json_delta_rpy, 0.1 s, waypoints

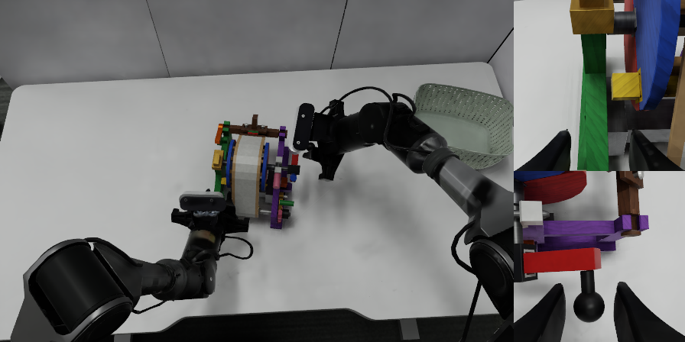R 405 -93 142, 31 39 -87, 95 -21 25, 30. L 339 92 68, 85 -13 -51, -17 -99 -2, 35. Camera 14 11 861, 43 0 -90, -4 -100 -2

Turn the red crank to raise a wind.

{"right": {"position": {"x": -0.2, "y": -0.4, "z": -0.4}, "rotation": {"roll": -0.5, "pitch": -0.2, "yaw": 0.3}, "grip": 0.29}, "left": {"position": {"x": 4.1, "y": 0.4, "z": 3.5}, "rotation": {"roll": -1.1, "pitch": -0.3, "yaw": 1.0}, "grip": 0.34}}
